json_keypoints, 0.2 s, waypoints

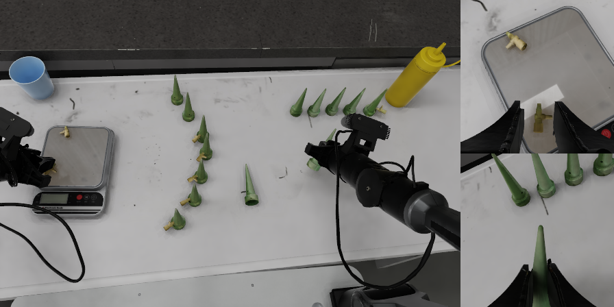R 313 -281 94, 70 2 -71, -23 -94 -25, 12. L 312 296 84, 47 -30 -83, -53 -85 0, 25. Camera 2 5 718, 44 -11 -89, -8 -99 9
{"right": {"points": [228.9, -283.3, 178.9, 316.9, -265.8, 97.7, 309.4, -296.2, 89.4]}, "left": {"points": [255.6, 330.9, 184.1, 300.3, 276.5, 84.4, 324.2, 314.5, 84.5]}}

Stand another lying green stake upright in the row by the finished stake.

{"right": {"points": [257.8, -268.5, 187.6, 362.7, -255.0, 130.0, 361.1, -274.6, 126.0]}, "left": {"points": [256.9, 332.0, 183.4, 300.8, 276.8, 83.8, 324.5, 314.2, 83.3]}}
